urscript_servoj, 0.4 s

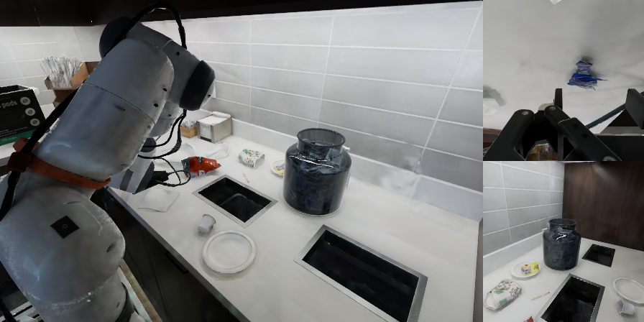R joints 11 47 43 -138 -9 208 -44, 276 556 40, 4 72 -69, -100 5 -1, 67. Camera 25 -359 570, 60 63 -49, 72 -70 -1
servoj([0.1927, 0.8138, 0.7586, -2.4021, -0.1623, 3.6348, -0.7620])
rq_move(62)

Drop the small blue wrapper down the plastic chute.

servoj([0.2827, 0.8785, 0.7014, -2.3217, -0.1414, 3.6483, -0.7750])
rq_move(63)
